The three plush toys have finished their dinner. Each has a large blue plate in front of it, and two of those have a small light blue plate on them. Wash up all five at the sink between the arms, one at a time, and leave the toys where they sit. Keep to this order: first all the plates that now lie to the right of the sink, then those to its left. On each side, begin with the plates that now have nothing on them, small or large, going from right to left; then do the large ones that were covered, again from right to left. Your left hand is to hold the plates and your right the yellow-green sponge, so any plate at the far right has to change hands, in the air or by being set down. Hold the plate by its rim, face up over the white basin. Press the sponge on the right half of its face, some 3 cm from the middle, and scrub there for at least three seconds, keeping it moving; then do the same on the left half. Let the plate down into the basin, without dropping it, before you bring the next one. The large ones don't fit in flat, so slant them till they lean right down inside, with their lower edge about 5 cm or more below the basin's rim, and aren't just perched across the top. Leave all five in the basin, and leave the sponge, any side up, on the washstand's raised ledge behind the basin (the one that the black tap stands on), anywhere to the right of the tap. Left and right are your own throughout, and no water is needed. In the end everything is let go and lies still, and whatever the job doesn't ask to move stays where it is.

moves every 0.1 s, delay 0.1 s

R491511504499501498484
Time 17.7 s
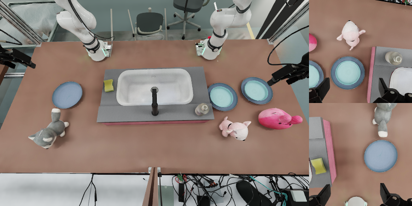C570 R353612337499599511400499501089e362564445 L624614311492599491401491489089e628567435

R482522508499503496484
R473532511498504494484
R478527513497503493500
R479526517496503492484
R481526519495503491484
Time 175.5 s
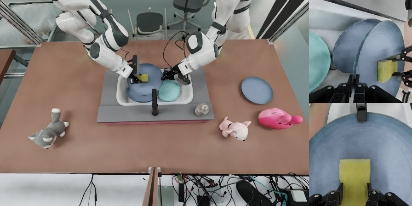C570 R473682364548587511503511401043e379567438 L509680360430571499429430500009e611567439

R490504470 L501500496
R501504467 L501500497
R513504467501500499490 L500500498
R523505479
R527507490 L500502502
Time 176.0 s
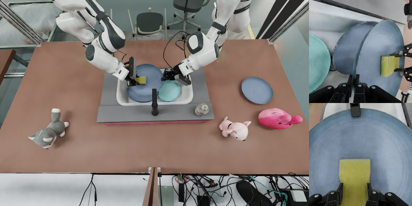C570 R471682359549586509502510401043e378568437 L510679359430571498429430499009e611567439

R523507507500498500490 L499502503
R520506520 L499502503
R510506523 L499502502
R499507524 L499502501
R489506512500501499490
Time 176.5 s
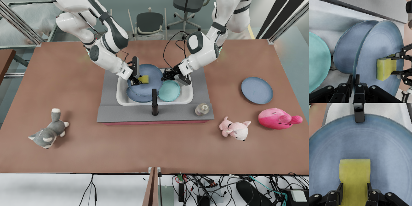C570 R475683363550586511504511401043e379568436 L510680360430571499429430499009e611567439

R483505500 L500500498
R486504484 L502499496
R490505471 L502499495
R501504468 L502499496
R513504467500500499490 L501500497
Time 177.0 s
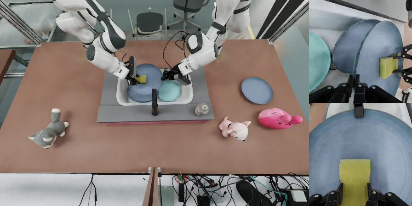C570 R470683361551586510502510401043e379568437 L510679359430571499429430499009e611567439

R531505476
R544507483 L500502502
R542507488 L499502503
R550506490 L499502503
R554506490 L499502503
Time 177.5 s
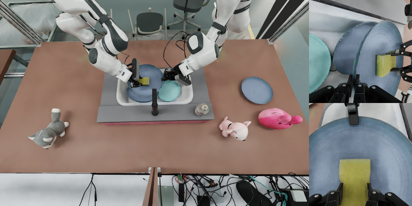C570 R479682358552585510504510401043e381570433 L510679359430571498429430499009e611567439

R547506490 L499501503
R543506493 L499501503
R537506495 L500501502
R528506506
R522505517
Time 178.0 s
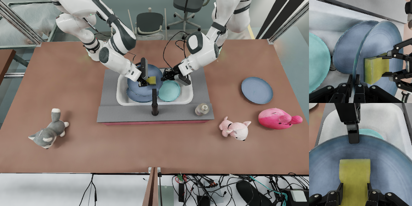C570 R490682359552585511504510401043e384572430 L510679359430571499429430499009e611567439

R510506520500501500490
R499508521
R489507510
R483506500 L501498497
R486506484500500499490 L501497495
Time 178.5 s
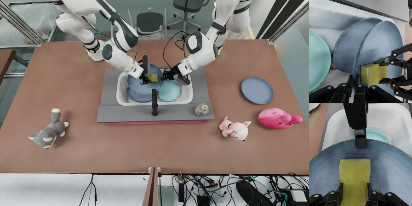C570 R490683364552585511504510401043e384571431 L509680360430572500428430500009e611567439

R490506471 L501497495
R500505469 L501497496
R512504469 L500498498
R523504481
R529505493500499499490 L499500502
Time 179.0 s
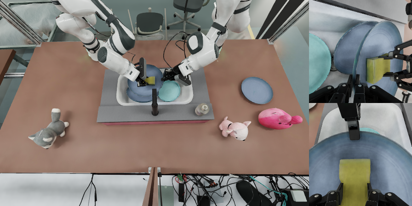C570 R487682358553584510502510401043e384571430 L510680358430572499428430500009e611567439

R526506509 L499500503
R522506522 L499500503
R511507525500500499490 L499500503
R500509525 L499500503
R489509513
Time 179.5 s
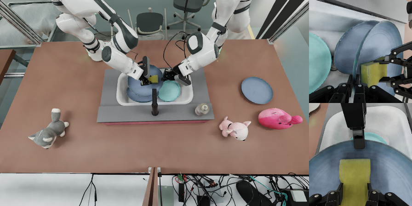C570 R492683362554584510504509401043e385572430 L510680359430572499428430500009e611567439

R483508501 L499497498
R485507485 L501497496
R489508472 L502497495
R499507469 L502498496
R510506469501499499490 L501498498
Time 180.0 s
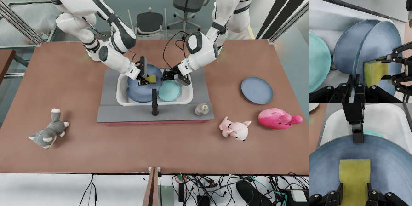C570 R487683360555583509502509400043e384571431 L510680359430572499428430500010e611567439

R521506481 L500500501
R527507492 L499501504
R524507508 L498501506
R521507521 L498501506
R511508525500499500490 L498501505
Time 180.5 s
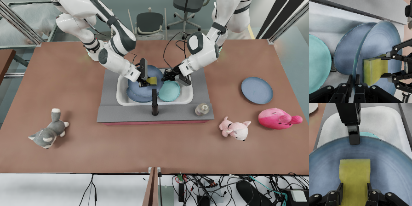C570 R490683359556582510503510401043e384572429 L510679358430572498428430500010e611567439

R500509525 L499501503
R490509513
R484508501500500499490 L500497497
R487508486 L502497495
R490508472 L502497494
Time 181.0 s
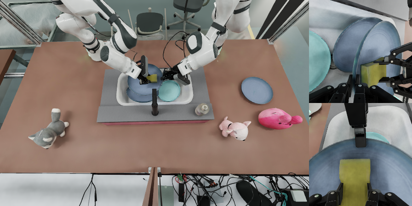C570 R489684363556582510504509401043e384571431 L509680360430572500428430500010e611567439

R500507469 L502498495
R510506469 L500498498
R505485480
R497464491 L499501504
R495466495 L499502505
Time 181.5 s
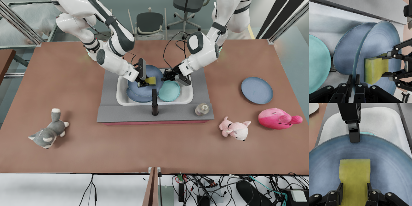C570 R488681358557581510504510401043e383571430 L510678358430571498429430500010e611567439

R495473496 L499505505
R497484497 L500508505
R498494497 L501508504
R498500497 L502508503
R498501497 L502507501
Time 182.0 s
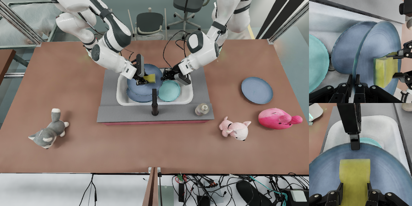C570 R487674357558581510505509401043e381570433 L509678359430571499429430500010e611567439

R499500497 L501505500
R501499497 L500504499
R503498498 L499502498
R504498498 L499502498
R504498498 L499501498
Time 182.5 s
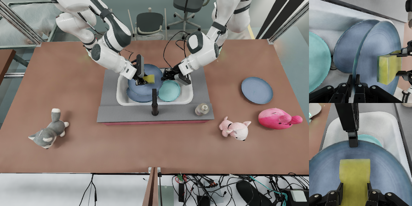C570 R486674357556582510504510401043e381569433 L510680360430572499428430500010e611567439

R503499498 L499500498
R503500498 L499499498
R502501498 L499499498
R502501499 L499499498
R501502499 L499499498
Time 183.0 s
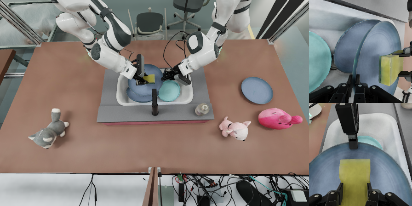C570 R486674357556582510504510401043e381569433 L510680360430572499428430499010e611567439

R501502499 L499499498
R492490501500500502490 L497500493495502500491
R483478504500500505490 L495503489491505500491
R474466506499500508490 L494505485487507499491
R476467507499500507490 L495507486488506499491
R472462510498500508490 L494509484485507498491
R468461512497500509490 L492510482482509498491
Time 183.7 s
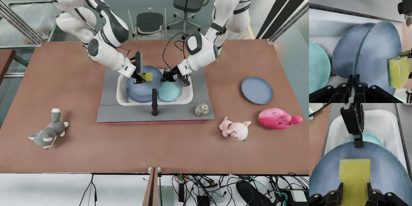C570 R481666357550586512505511401043e379568437 L509680356430571496429431511010e609568437

R472467511498500507490 L493508484484509498491
R480476508498500504490 L492509482482510498491
R487487506 L491510478479511498491
R491494505 L490511475477512498491
R493498504 L490513475476512497491
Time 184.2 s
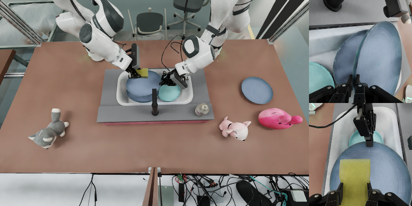C570 R476659359544589511505510401043e377566443 L506683350429570489431436535010e605570434

R493498504 L491520478479511497491
R494498504 L493526481483509497491
R494498505 L495530487489506497491
R495498505 L498529491493503498491
R496498505 L499525493495501498491
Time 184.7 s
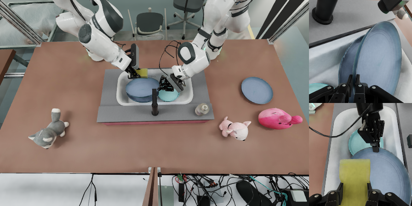C570 R475659359544589511504510401043e376566443 L503691345429568484435445552010e599574429

R498498505 L500520495496501498491
R500499503 L501513496497501499491
R501500502 L501510496497501499491
R502501500 L502509496497501499491
R502501499 L502510497
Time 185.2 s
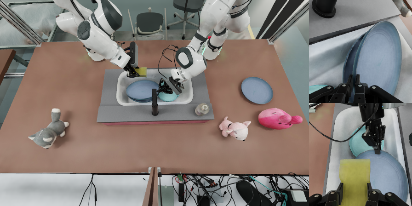C570 R474658360543590510504509400043e376565445 L502697344429568483435446553010e596577425

R503501498 L502511498
R503500498 L501511498
R503500498 L501509498
R503500498 L501506497
R503500498 L502503497
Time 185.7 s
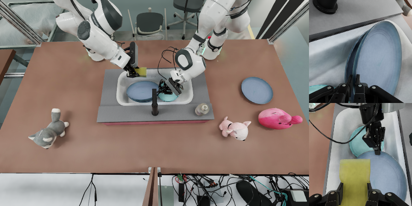C570 R474658360543590510504509400043e376565446 L502700344429568483435446553010e595578424

R503500498 L502501498
R503500498 L502501498
R503500498 L502501498
R503500498 L502501498
R503500498 L502501499
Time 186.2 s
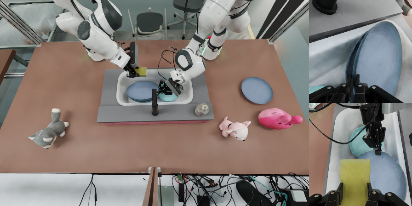C570 R474658360543590510504509400043e376565445 L503700344429568482435447554010e595578424

R503500498
R503500499
R503500499
R503500499
R502500499
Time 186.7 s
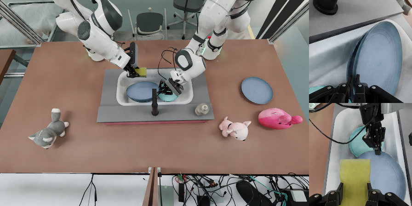C570 R474658360544589510504509400043e376565445 L503700344429568482435447555010e595578424

hold
hold
hold
hold
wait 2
L500500500500500500516
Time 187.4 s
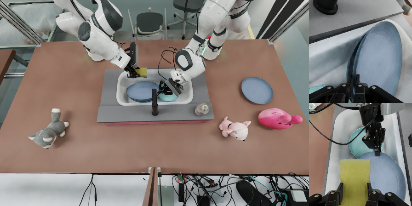C570 R474658360544589510504509401043e376565445 L503700344429568482435447555010e595578424

L500500500500500500516
L500500500500500500516
L501501501500500500507
L502503502
L503504503
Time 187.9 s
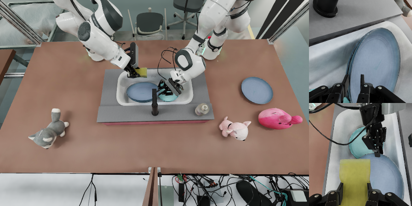C570 R474658360544589510504509401043e376565445 L502699343429568481435447554025e595578423

L502504503
L503504503
L503504503
L502504503
L502503502
L519487506
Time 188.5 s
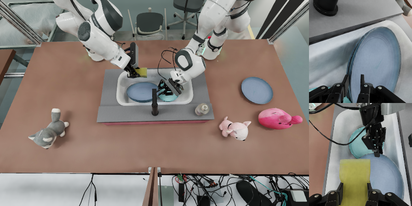C570 R474658360544589510504509401043e376565445 L503700343429568481435447555025e596577424

L537471510501500500500
L550468511502498500500
L557467514502498500500
L557472518504498501500
L543480518505499501500
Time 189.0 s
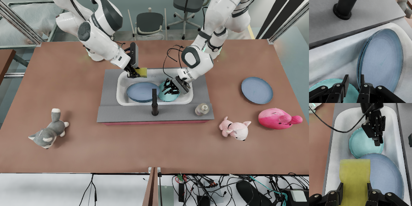C570 R474658360544589510504509401043e376565445 L517695343431569478432448552025e603573428

L541485518506499501500
L542487517506498501500
L546488516506498501500
L538487514505498501500
L540486515505498501500
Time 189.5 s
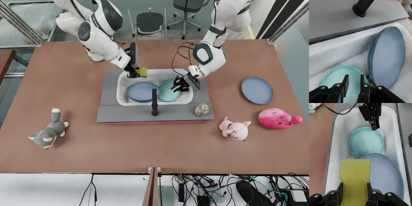C570 R474658360544589510504509401043e376565445 L532693346431569478431446548025e611568435

L541485515505498501500
L546485516506498501500
L538485515505498501500
L539484515505498502500
L541484516505498502500
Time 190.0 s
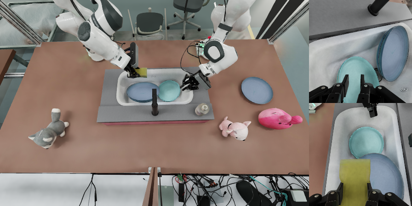C570 R474658360544589510504509401043e376565445 L547691348432570478429445543025e619566441

L546485516506497502500
L538486515505498501500
L538485515505498501500
L539485516505497501500
L544485516505497502500
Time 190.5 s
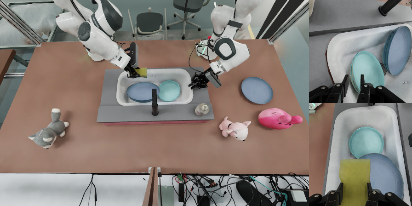C570 R474658360544589510504509401043e376565445 L562690350433571478427443539025e625564447

L537486515504497502500
L538487516505497502500
L540488516505497501500
L544489516505497501500
L536489514505497501500
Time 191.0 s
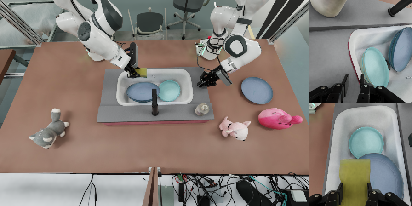C570 R474658360544589510504509401043e376565445 L577689352434571477426442534025e631564454

L537491515505497502500
L538492515505497501500
L544494515505497501500
L535493513504497501500
L536494514505497501500
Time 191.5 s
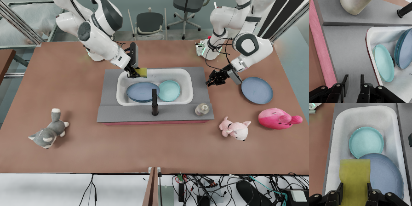C570 R474658360544589510504509401043e376565445 L593689354434571477425440528025e634564458

L538496514505497501500
L543497515505496501500
L535496513505497501500
L536497514505497501500
L538497514505497500500
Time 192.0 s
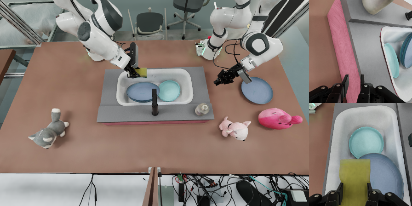C570 R474658360544589510504509401043e376565445 L607690356434572477425439523025e636564460

L543498514505496500500
L536498512504497500500
L537498511505497500500
L539499511505497500500
L545500510505497500500
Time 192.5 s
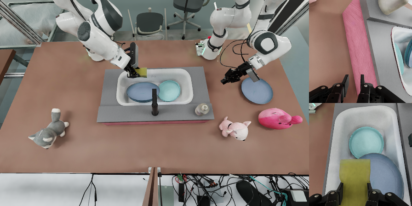C570 R474658360544589510504509401043e376565445 L621692359435572475424438518025e637564461

L539500508505498500500
L541502507505498500500
L544505507506499499500
L550508508507499499500
L543508507506500499500
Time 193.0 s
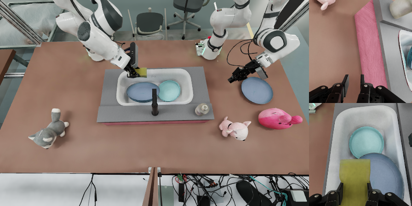C570 R474658360544589510504509401043e376565445 L635692362436572473424436511025e639564460

L544509507506500499500
L546509508507500498500
L551509510507499498500
L544508509506500498500
L545508510506500499500
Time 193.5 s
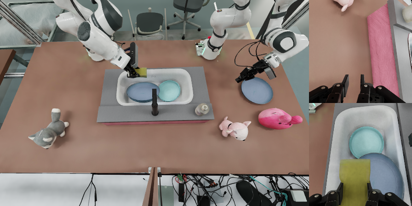C570 R474658360544589510504509401043e376565445 L649694363437573472423436506025e640565454

L547509511507500499500
L552509512508500499500
L544508511507500499500
L545509511508500499500
L547510512508500499500
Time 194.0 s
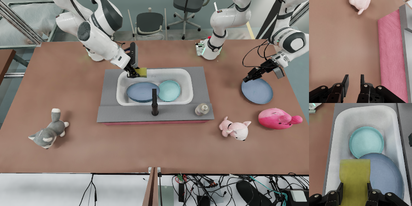C570 R474658360544589510504509401043e376565445 L664696364438573471424435501026e642566445

L551510513508500499500
L544509512507501499500
L545509513508500499500
L546509513508500500500
L551509513508499500500
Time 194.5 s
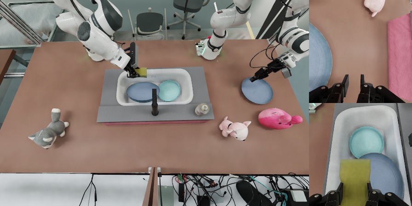C570 R474658360544589510504509401043e376565445 L678699366439574472423436496025e645568436

L543507512507500500500
L545508511507499500500
L546508510507499500500
L550508510507498500500
L542507509506498501500
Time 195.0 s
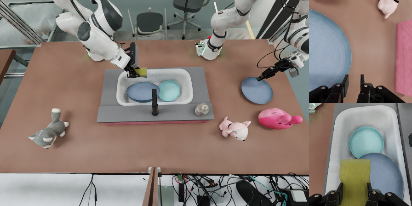C570 R474658360544589510504509401043e376565445 L694701369441576473423437491025e650573427

L543508509506498501500
L545508508506498501500
L550508508506497501500
L542507506505498501500
L543508507505498501500
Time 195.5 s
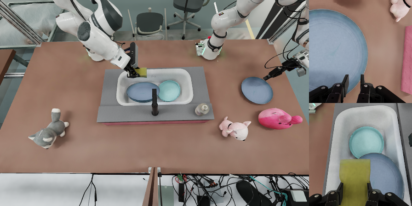C570 R474658360544589510504509401043e376565445 L709703372442577474424437485025e657579419

L544509506505497501500
L549509507506497502500
L540507506505497502500
L542508506506497502500
L544508506506497502500
